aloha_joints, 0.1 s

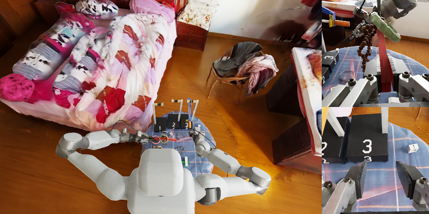R joints -39 22 -27 119 88 -9 45, 500 -251 136, 73 5 -68, 0 -100 -8, 43. L joints -37 -34 116 -99 -84 -36 46, 364 57 256, 0 -98 -21, -99 -4 14, 10. Camera -100 -13 1442, 53 2 -84, 2 -100 -1
[-0.647, -0.589, 2.024, -1.731, -1.467, -0.635, 0.806, 0.10, -0.679, 0.387, -0.463, 2.070, 1.540, -0.163, 0.778, 0.43]

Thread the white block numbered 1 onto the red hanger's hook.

[-0.647, -0.589, 2.024, -1.731, -1.467, -0.635, 0.806, 0.00, -0.675, 0.481, -0.469, 1.981, 1.525, -0.135, 0.875, 0.44]
